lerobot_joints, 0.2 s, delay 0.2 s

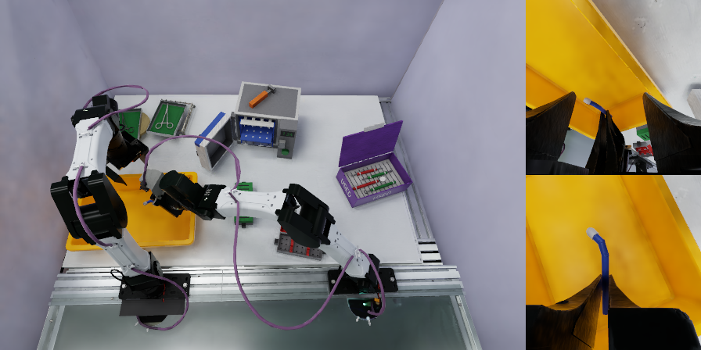R joints 69 133 106 -4 1 -1, 226 291 93, 31 79 -52, 93 -35 1, 8. L joints 14 100 89 -72 -8 -39, 313 381 145, 8 16 -98, 80 -59 -3, 82. Camera -168 7 956, 49 -2 -87, -3 -100 1
{"right_j1.pos": 68.7, "right_j2.pos": 133.3, "right_j3.pos": 106.4, "right_j4.pos": -4.2, "right_j5.pos": 0.6, "right_j6.pos": -0.7, "right_grip.pos": 9, "left_j1.pos": 13.9, "left_j2.pos": 99.9, "left_j3.pos": 89.3, "left_j4.pos": -72.0, "left_j5.pos": -7.5, "left_j6.pos": -39.3, "left_grip.pos": 99}

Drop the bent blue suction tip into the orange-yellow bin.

{"right_j1.pos": 69.2, "right_j2.pos": 132.8, "right_j3.pos": 105.1, "right_j4.pos": -0.4, "right_j5.pos": -0.1, "right_j6.pos": 0.1, "right_grip.pos": 0, "left_j1.pos": 13.9, "left_j2.pos": 99.9, "left_j3.pos": 89.3, "left_j4.pos": -72.0, "left_j5.pos": -7.5, "left_j6.pos": -39.3, "left_grip.pos": 100}
